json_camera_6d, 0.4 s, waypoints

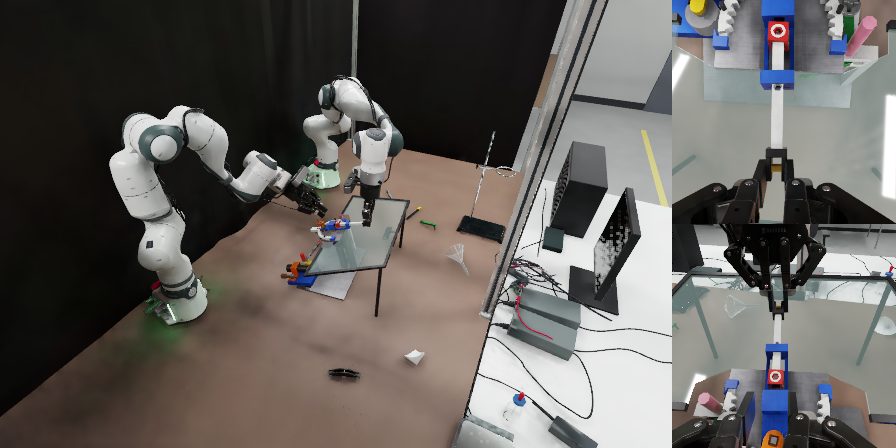R -53 -48 1497, 80 59 14, -29 57 -77, 30. L 122 -11 1458, -2 82 57, 29 -54 79, 18. Camera 1122, 0 -80 -60
{"right": {"position": [-0.053, -0.048, 1.497], "rotation": [0.527, -0.574, -0.626, -0.289, 0.572, -0.768], "gripper": 0.030}, "left": {"position": [0.122, -0.011, 1.458], "rotation": [-0.958, -0.177, 0.227, 0.288, -0.541, 0.790], "gripper": 0.018}}

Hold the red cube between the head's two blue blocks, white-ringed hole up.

{"right": {"position": [-0.053, -0.050, 1.495], "rotation": [0.524, -0.576, -0.627, -0.289, 0.572, -0.767], "gripper": 0.030}, "left": {"position": [0.123, -0.011, 1.458], "rotation": [-0.958, -0.178, 0.227, 0.288, -0.542, 0.790], "gripper": 0.000}}
